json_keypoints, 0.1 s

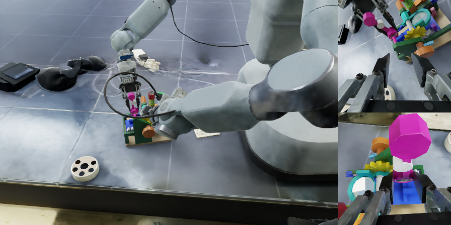R 499 10 149, -16 68 -71, 98 17 -5, 31. L 439 129 222, 34 -71 -62, -79 14 -60, 34. Camera 368 863 873, -1 -76 -65, -100 2 0
{"right": {"points": [517.7, -72.5, 234.4, 474.2, 5.3, 150.1, 523.9, 14.0, 147.6]}, "left": {"points": [397.6, 213.7, 296.0, 417.3, 132.8, 205.4, 460.1, 125.0, 238.0]}}

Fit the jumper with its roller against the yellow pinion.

{"right": {"points": [517.5, -67.3, 235.5, 489.0, 13.1, 150.5, 508.6, 16.6, 149.6]}, "left": {"points": [397.6, 213.7, 296.0, 417.3, 132.8, 205.5, 460.1, 125.0, 238.0]}}
